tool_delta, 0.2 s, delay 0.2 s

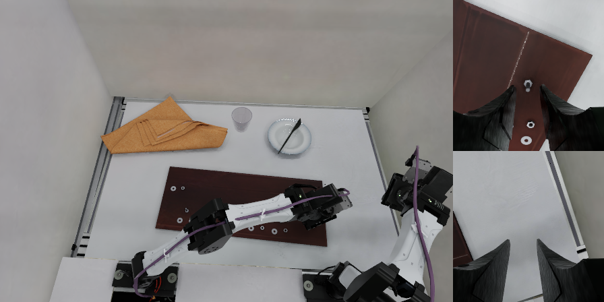R 514 826 324, 23 77 59, 93 1 -37, 31. L 290 933 293, 53 83 17, 30 0 -95, 32. Camera 995, 0 86 51, 100 0 0

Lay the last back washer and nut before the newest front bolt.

R494482499502500497501 L494489469502498495501
